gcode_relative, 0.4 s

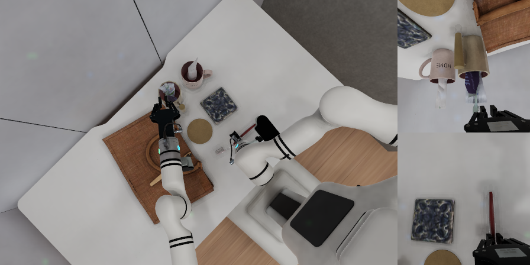R 287 -40 47, 13 -19 -97, -99 7 -15, 12. L 551 50 181, 75 -56 -36, 60 80 -1, 13. Camera 369 82 916, 5 -5 -100, -73 -69 0

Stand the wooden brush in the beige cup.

T1 G91 G1 X50.8 Y-4.9 Z48.6 A13.5 B-18.1 C-8.9 S0.0
T2 G91 G1 X-37.8 Y22.1 Z-12.5 A22.0 B7.9 C3.2 S13.4
